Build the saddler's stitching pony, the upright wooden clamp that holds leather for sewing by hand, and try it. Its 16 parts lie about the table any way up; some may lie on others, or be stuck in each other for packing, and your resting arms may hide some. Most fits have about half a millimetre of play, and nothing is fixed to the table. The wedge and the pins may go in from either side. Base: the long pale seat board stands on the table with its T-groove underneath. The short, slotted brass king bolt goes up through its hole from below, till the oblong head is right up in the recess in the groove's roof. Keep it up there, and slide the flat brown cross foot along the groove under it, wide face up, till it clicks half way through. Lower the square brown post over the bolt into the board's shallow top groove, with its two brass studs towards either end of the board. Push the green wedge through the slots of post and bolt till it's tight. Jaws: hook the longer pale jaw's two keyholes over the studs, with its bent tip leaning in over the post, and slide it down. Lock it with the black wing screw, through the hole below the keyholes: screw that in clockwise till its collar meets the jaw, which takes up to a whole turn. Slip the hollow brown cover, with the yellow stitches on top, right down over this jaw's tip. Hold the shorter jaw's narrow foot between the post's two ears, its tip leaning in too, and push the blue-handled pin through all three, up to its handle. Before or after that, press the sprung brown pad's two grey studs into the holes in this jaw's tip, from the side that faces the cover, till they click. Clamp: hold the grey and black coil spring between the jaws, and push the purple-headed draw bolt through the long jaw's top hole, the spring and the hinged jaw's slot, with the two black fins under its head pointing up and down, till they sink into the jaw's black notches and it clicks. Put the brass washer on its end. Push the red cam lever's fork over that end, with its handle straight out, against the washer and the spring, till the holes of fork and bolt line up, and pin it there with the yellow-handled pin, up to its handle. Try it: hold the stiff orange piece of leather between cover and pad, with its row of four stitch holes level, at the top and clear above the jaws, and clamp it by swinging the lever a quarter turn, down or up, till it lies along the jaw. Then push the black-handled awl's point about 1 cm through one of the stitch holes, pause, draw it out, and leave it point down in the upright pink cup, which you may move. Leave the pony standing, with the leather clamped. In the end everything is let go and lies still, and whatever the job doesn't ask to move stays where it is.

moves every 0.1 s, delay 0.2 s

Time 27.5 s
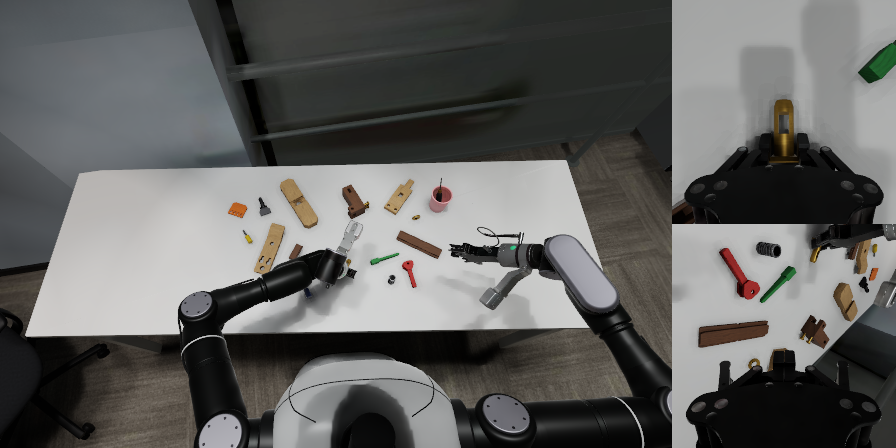C565 R574741338436570530570570487000e640682243 L501786341514595530409500541021e421710288

L500481503509503497490
L500487500514506494490
R485501501504494503500 L499487496515506493490
R470503503507488505500 L498486497515506494490
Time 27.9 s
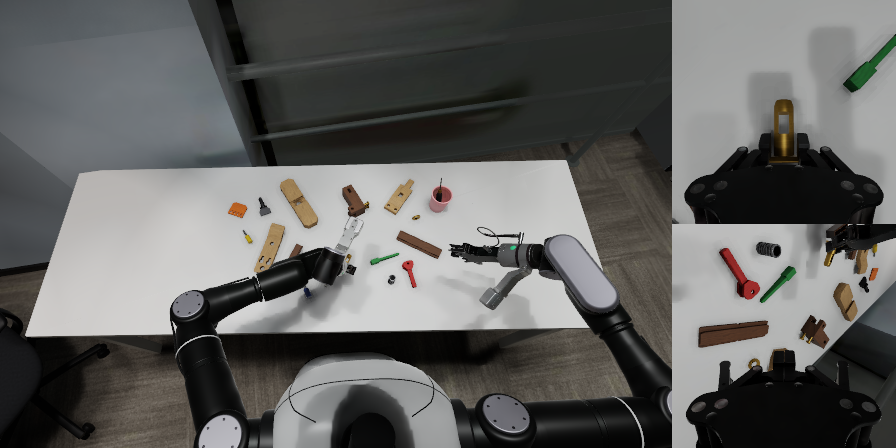C565 R573741338435569530570570489000e640683244 L502777343521588542411499546021e416708285

R476504501504491504500 L499492496509504496490
R476503502505492504500 L498491497508503496490
R470503503507490505500 L499486499511505495490
R469503502505490505500 L498488498509504496490
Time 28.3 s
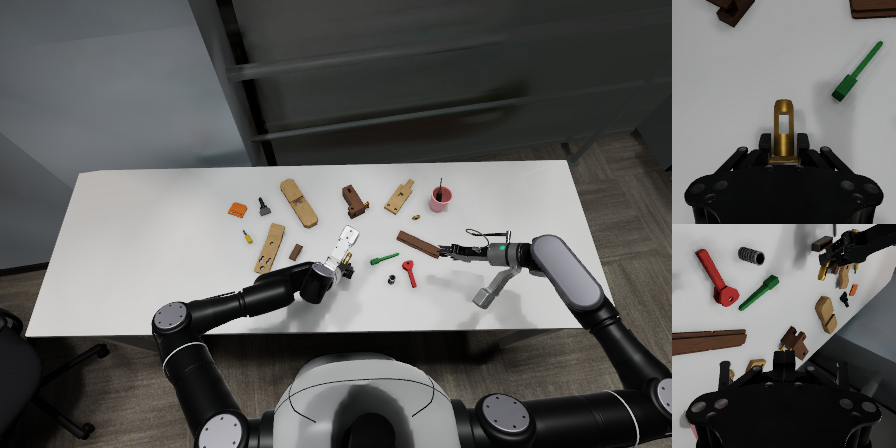C565 R563743339427563526566575506000e639687248 L502772342529578555414496551021e408709280

R471503503505492504527 L498489497508503497490
R466503504507492505527 L500487498510504496490
R462504503507491505522 L500486498510505495490
R477503501504494503505 L498493498506503497490
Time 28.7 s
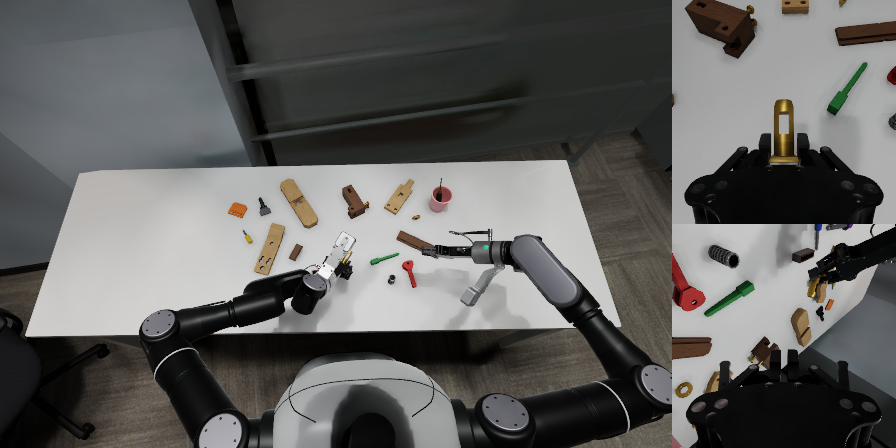C565 R551744340421557523561577519023e637692253 L502767342536569563417494555021e404708276

R477502503504495504500 L498492498506502498490
R470503505506493505500 L500489498509503496490
R461505503507491506500 L500487498510504495490
R477503502504495503500 L498494498505503498490
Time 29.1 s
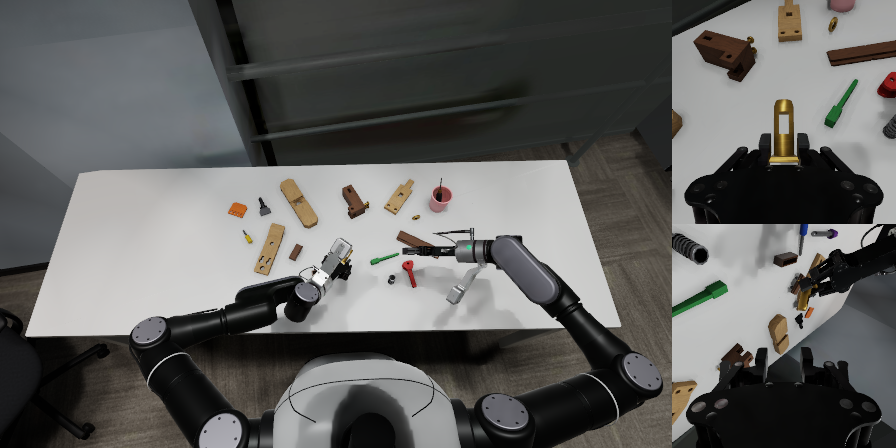C565 R538745340415549518552579533027e634699259 L502761342543558569419490558021e400708271

R477502502505495504500e492508512 L499493499506503497490
R470503504508493505500 L500488500511504496490
R468505501507492505500 L499491498510504496490
R473504502507493506500 L499494497509504496490
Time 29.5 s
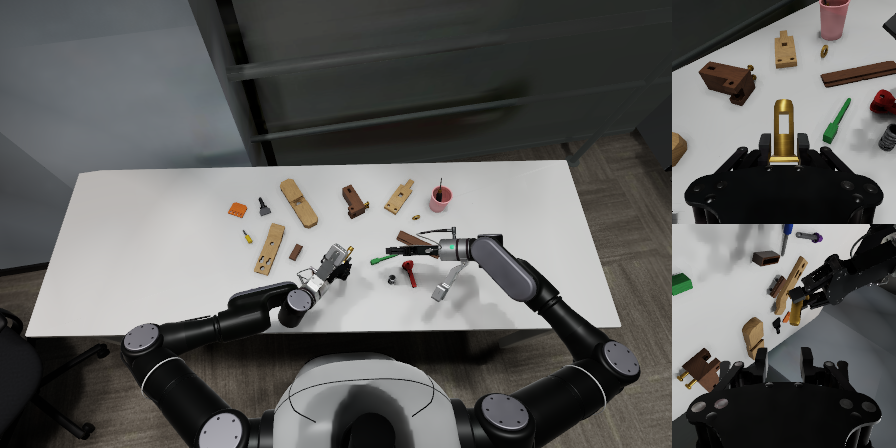C565 R527746341410542514544578545027e630705265 L502757342550546573422487561021e396707267

R477503503508493506500 L499494499510504496490
R480504501507494505500 L499497498508503496490
R486503501504496503500 L498500499505502498490
R489503501 L498501500
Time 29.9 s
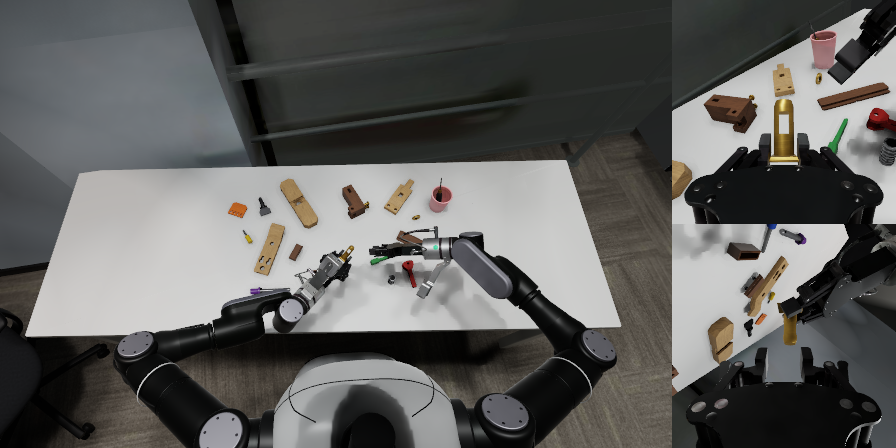C565 R519747342407534510534575556027e626709270 L503754342556534576424483563021e395707264

R490503502 L498501501
R490503502
R492503501
R492503501501500501500
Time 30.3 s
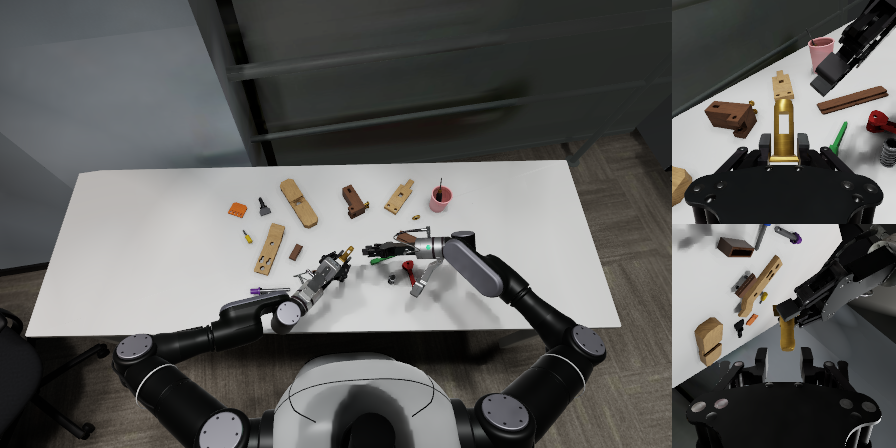C565 R514748342406533509532575557027e623712272 L503754341556533576425482564021e394708264

R492503501
R492504500
R495503500
R498502500
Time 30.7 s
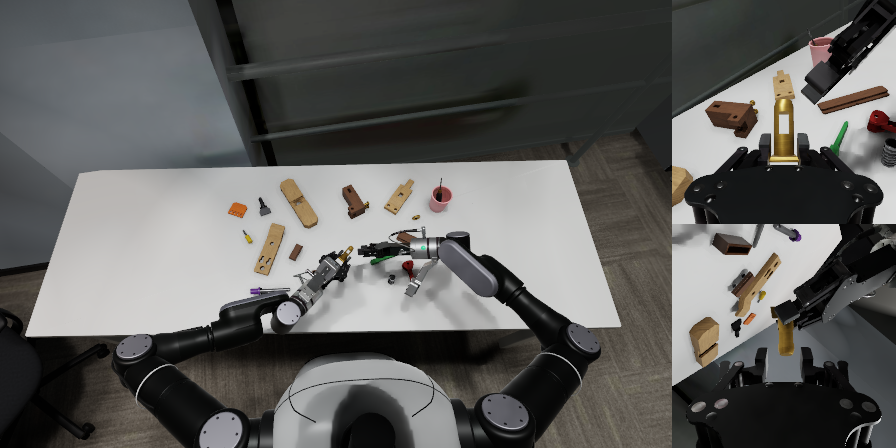C565 R512748342406532509531575558027e622713273 L502754341556533576425482564021e394708263

R500502500
R500502500
hold
hold
hold
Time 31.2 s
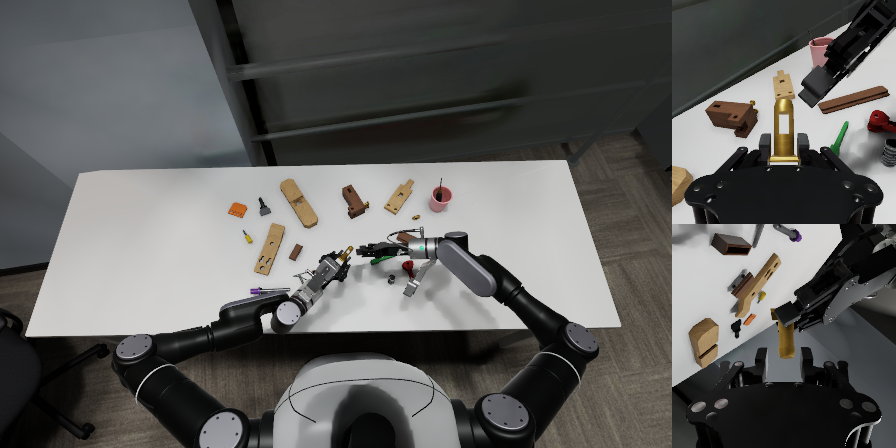C565 R511749342406532509531575558027e621713273 L502754342556533576425482564021e394708263

hold
R492503500501499499500
R486505500
R485504500
R489504501501500499500
R491503501
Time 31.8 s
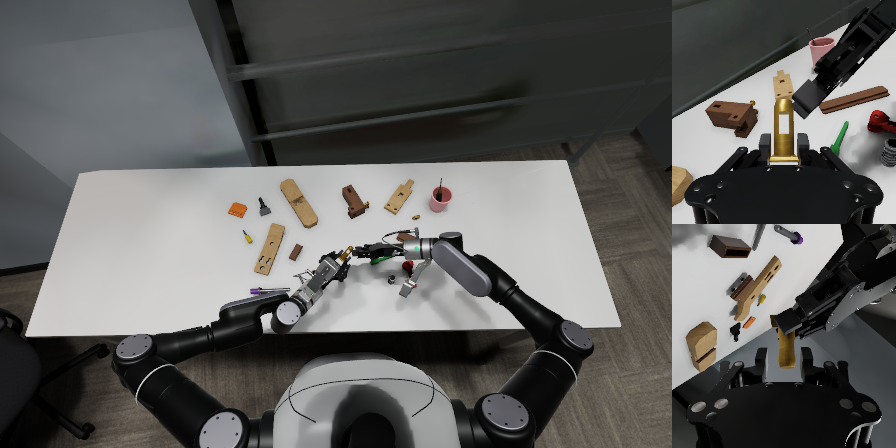C565 R507751342406533509532574559027e619715275 L502754342556533576425482564021e394708263

R492502501
R494501501
R495501501
R494501501
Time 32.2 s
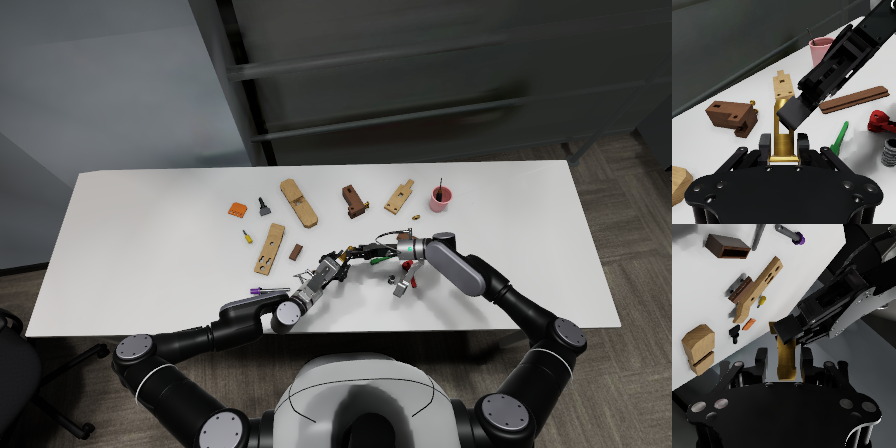C565 R504752343406534509532574559027e617716276 L502754342556533576425482564021e394708263

R493502501
R494502501
R497501501500499500473
R500500501500499500473
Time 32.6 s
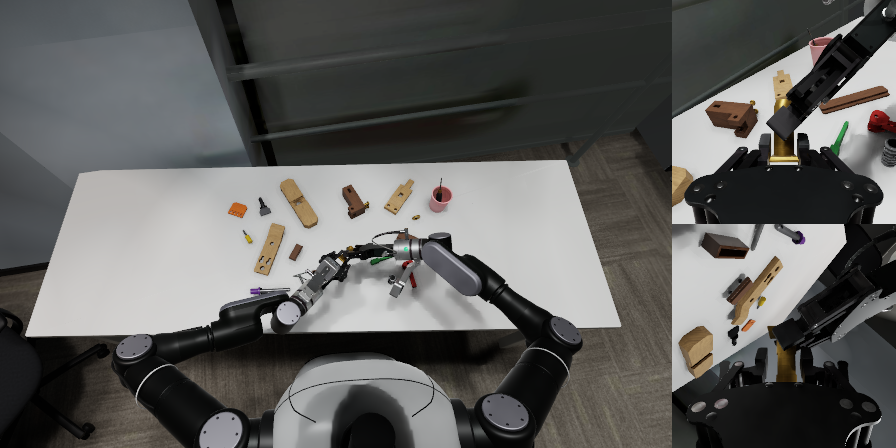C565 R502753343406534509532574559027e616717277 L502754342556533576425482564021e394708263

R502500501500500500484
R502500501500501500485
R502500501500501500485
R502500502
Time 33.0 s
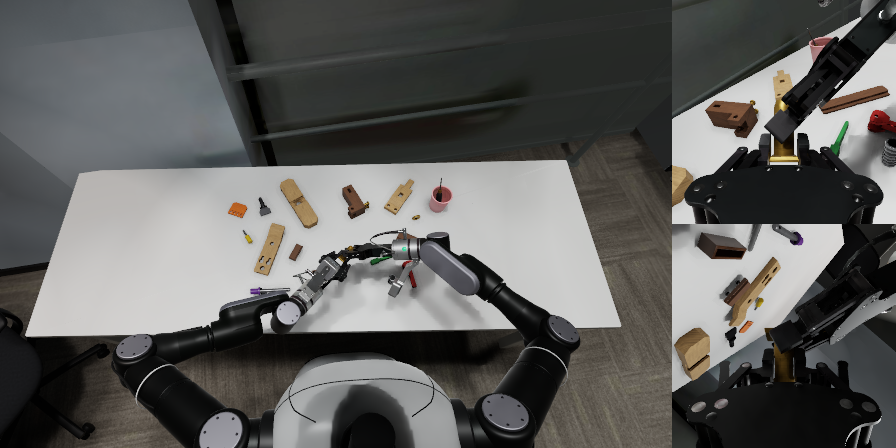C565 R501753342406533508531574560016e615717277 L502755341556533576425482564021e394708263

R502500502
R502500502
R501500501
R501500501
R501500502
R501500502
R501500501
R501500501
R501500502 L500499500500500500514
R501500502 L500499500500500500512
L500499500500500500510
R498498498
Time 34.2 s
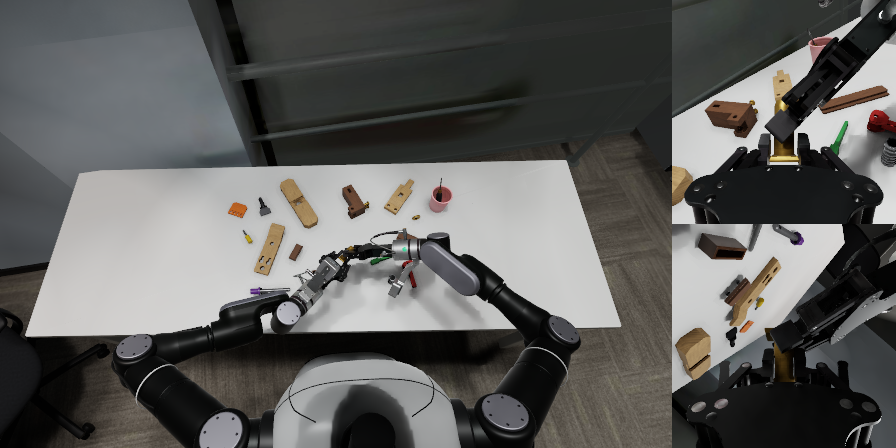C565 R502753343406534509532574559016e615717277 L502755342556533576425482564030e394708263

R498498498
hold
hold
hold
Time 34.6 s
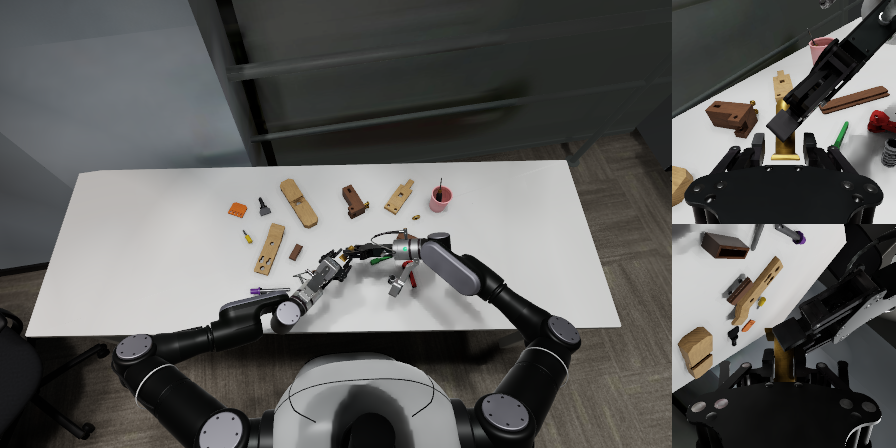C565 R501753343406534509532574559016e616717277 L502754341556533576425482564032e393707262

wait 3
L491495489
L482491478
L481492477
R501503494505496495490 L485498493496493499500
R502507488510492491490 L487502507494486498500
R502510484512491490490 L490506515493483498534
